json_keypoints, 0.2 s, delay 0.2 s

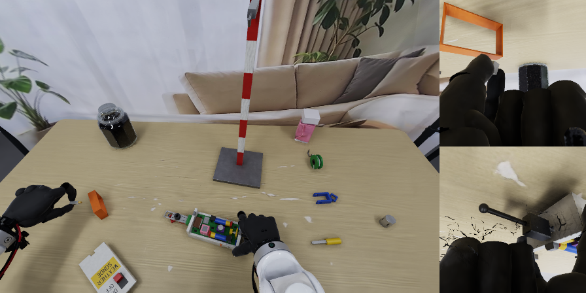R 357 -83 27, 13 48 -87, -96 27 1, 70, tips -15 -97 213, 1 -189 207, -4 -128 129, 4 -129 100, 23 -132 101. L 436 421 89, 28 -57 -77, 96 14 24, 7, tips -5 155 187, 2 157 177, -21 139 96, -6 135 87, 10 128 81. Camera 161 -12 621, 68 1 -74, 0 -100 -1
{"right": {"points": [341.9, -141.3, 130.7, 400.9, -95.5, 26.5, 314.1, -70.8, 27.3], "thumb": [-14.9, -97.1, 213.0], "index": [1.3, -189.3, 206.7], "middle": [-4.1, -128.2, 128.6], "ring": [4.4, -128.6, 100.2], "little": [23.4, -131.8, 101.2]}, "left": {"points": [402.8, 490.3, 181.4, 448.9, 423.3, 92.1, 423.3, 419.7, 85.6], "thumb": [-4.7, 154.7, 187.1], "index": [2.0, 156.6, 177.4], "middle": [-20.7, 138.6, 96.1], "ring": [-5.9, 135.0, 86.9], "little": [10.4, 127.7, 80.7]}}

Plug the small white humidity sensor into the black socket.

{"right": {"points": [341.8, -141.2, 130.5, 379.8, -89.5, 26.5, 335.0, -76.7, 26.9], "thumb": [-15.3, -97.2, 213.0], "index": [1.0, -189.7, 206.8]}, "left": {"points": [397.5, 455.6, 203.6, 440.5, 395.0, 108.9, 422.2, 397.2, 101.2], "thumb": [-4.7, 154.6, 187.2], "index": [2.0, 156.7, 177.5]}}
